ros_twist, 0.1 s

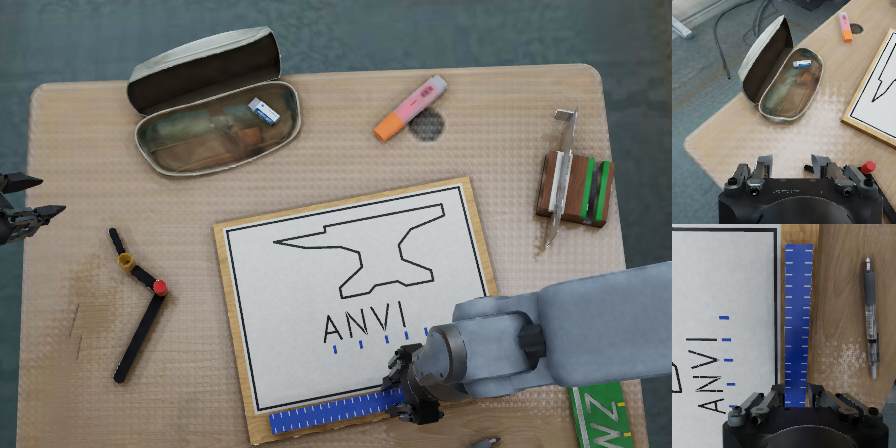R 262 -20 44, -5 31 -95, -99 -16 0, 24. L 501 376 170, 37 -44 -82, -77 -64 0, 43. Camera 110 50 1324, 28 -1 -96, -4 -100 0

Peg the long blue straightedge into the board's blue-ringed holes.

right_twist: {linear: {x: 0.010, y: -0.006, z: -0.016}, angular: {x: -0.08, y: -0.01, z: -0.05}}
right_gripper: {position: 0.012}
left_twist: {linear: {x: 0.000, y: 0.000, z: 0.000}, angular: {x: 0.00, y: 0.00, z: 0.00}}
left_gripper: {position: 0.044}
